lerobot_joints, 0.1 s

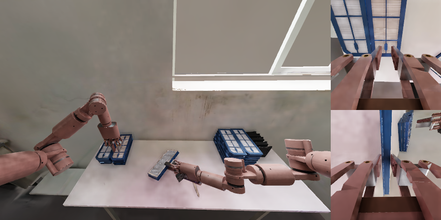R joints -48 71 17 -107 -2 46 -33, 419 -3 51, 53 71 -47, 28 38 88, 19. L joints -136 -81 123 -97 -44 121 -64, 486 298 105, 0 0 -100, 2 -100 0, 21. Torso joints 81. Base. Camera 54 0 645, 85 2 -53, 1 -100 -2
{"right_j1.pos": -47.8, "right_j2.pos": 70.8, "right_j3.pos": 17.3, "right_j4.pos": -107.3, "right_j5.pos": -1.6, "right_j6.pos": 46.1, "right_j7.pos": -33.0, "right_grip.pos": 24, "left_j1.pos": -136.3, "left_j2.pos": -80.6, "left_j3.pos": 123.3, "left_j4.pos": -97.4, "left_j5.pos": -44.3, "left_j6.pos": 120.9, "left_j7.pos": -63.8, "left_grip.pos": 26, "t1.pos": 80.9, "forward.pos": 0.0, "left.pos": 0.0, "turn_left.pos": 0.0}

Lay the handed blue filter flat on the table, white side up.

{"right_j1.pos": -47.4, "right_j2.pos": 71.1, "right_j3.pos": 17.3, "right_j4.pos": -106.8, "right_j5.pos": -0.5, "right_j6.pos": 45.9, "right_j7.pos": -33.3, "right_grip.pos": 40, "left_j1.pos": -136.3, "left_j2.pos": -80.6, "left_j3.pos": 123.3, "left_j4.pos": -97.4, "left_j5.pos": -44.3, "left_j6.pos": 120.9, "left_j7.pos": -63.8, "left_grip.pos": 27, "t1.pos": 80.9, "forward.pos": 0.0, "left.pos": 0.0, "turn_left.pos": 0.0}
